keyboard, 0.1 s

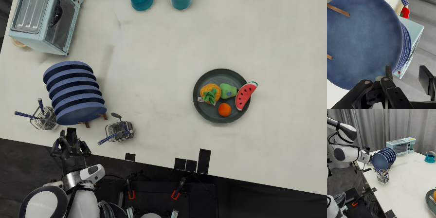R -462 679 -2, -47 37 80, -49 -86 12, 41. Camera 926, -15 98 12, 99 15 0

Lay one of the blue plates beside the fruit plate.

> x1
